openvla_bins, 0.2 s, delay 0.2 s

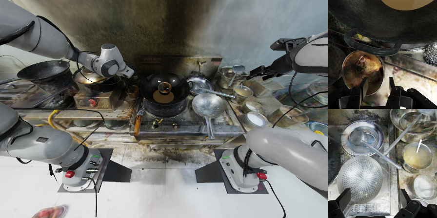R 523 -173 527, -1 15 99, 100 3 0, 88. L -289 -188 808, 3 43 90, 31 85 -42, 42. Camera 645, 0 -63 -77

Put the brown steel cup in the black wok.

128 128 128 128 128 128 255 128 128 128 128 128 128 120
